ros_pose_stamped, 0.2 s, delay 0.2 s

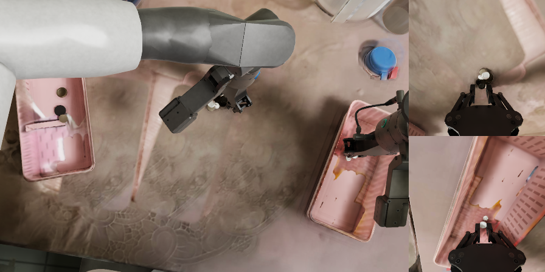R 335 -285 29, -1 0 -100, -18 98 0, 13. L 396 -38 18, 0 0 -100, 71 71 -1, 22. Camera 145 25 847, 20 -4 -98, 16 -98 8
right_pose: {position: {x: 0.3346, y: -0.2845, z: 0.0287}, orientation: {x: 0.089, y: -0.996, z: -0.002, w: 0.003}}
right_gripper: {position: 0.0129}
left_pose: {position: {x: 0.3955, y: -0.0376, z: 0.0177}, orientation: {x: -0.382, y: -0.924, z: 0.002, w: 0.002}}
left_gripper: {position: 0.0218}

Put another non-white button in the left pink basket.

right_pose: {position: {x: 0.3353, y: -0.2844, z: 0.0391}, orientation: {x: 0.088, y: -0.996, z: 0.000, w: 0.001}}
right_gripper: {position: 0.0331}
left_pose: {position: {x: 0.3959, y: -0.0365, z: 0.0123}, orientation: {x: -0.381, y: -0.925, z: 0.004, w: 0.002}}
left_gripper: {position: 0.0082}
